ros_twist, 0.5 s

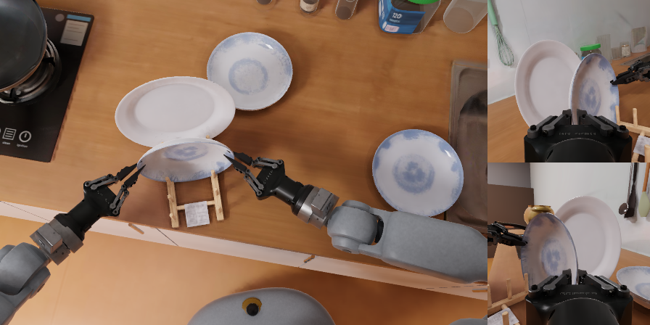R 446 9 112, 68 72 -11, 73 -68 2, 10. L 447 194 130, 62 -76 -21, -79 -59 -19, 10. Camera 152 27 1058, 28 -5 -96, -17 -99 0

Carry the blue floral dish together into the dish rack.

right_twist: {linear: {x: -0.001, y: 0.003, z: 0.002}, angular: {x: 0.00, y: 0.01, z: 0.00}}
right_gripper: {position: 0.040}
left_twist: {linear: {x: -0.001, y: -0.003, z: 0.002}, angular: {x: -0.01, y: -0.01, z: 0.00}}
left_gripper: {position: 0.040}
